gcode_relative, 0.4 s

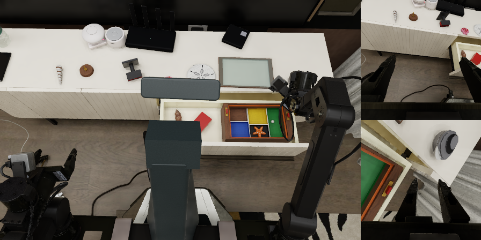R 442 -448 197, 55 -35 -76, 51 -57 64, 34. L 153 331 376, 91 -1 -41, 6 -99 14, 101. Camera -5 -12 1069, 36 0 -93, 3 -100 1

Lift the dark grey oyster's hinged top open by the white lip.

T1 G91 G1 X16.6 Y-0.5 Z13.2 A-10.1 B-6.6 C12.4 S33.6
